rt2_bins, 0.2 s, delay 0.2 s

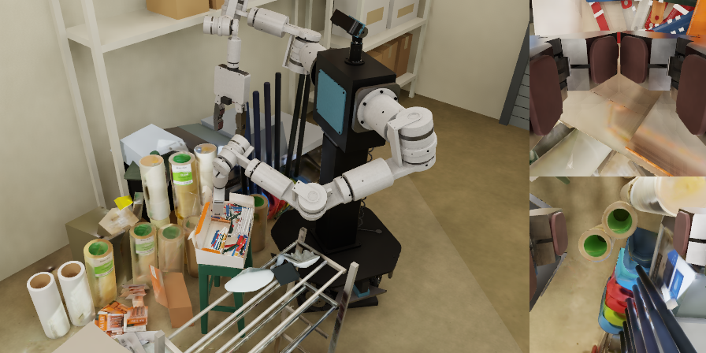R 377 -329 717, 10 0 -99, 52 -85 5, 101. L 504 -113 501, -8 -57 -82, 32 76 -57, 13. Camera 882 1464 1756, -29 -77 -56, -94 35 0

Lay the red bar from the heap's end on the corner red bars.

0 128 128 128 128 128 128 1 128 128 128 128 128 128 224
